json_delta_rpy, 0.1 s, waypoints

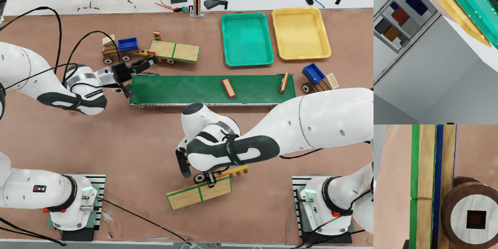R 31 -51 131, -57 -17 -80, 76 26 -60, 17. L 513 171 250, 42 -91 0, 64 29 -71, 43. Camera -22 4 1024, 31 4 -95, 1 -100 -4

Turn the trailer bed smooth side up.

{"right": {"position": {"x": 9.7, "y": 11.0, "z": -30.0}, "rotation": {"roll": -3.1, "pitch": 8.9, "yaw": -0.3}, "grip": 0.00}, "left": {"position": {"x": 0.7, "y": -0.2, "z": -0.8}, "rotation": {"roll": -0.1, "pitch": 0.0, "yaw": -0.5}, "grip": 0.49}}
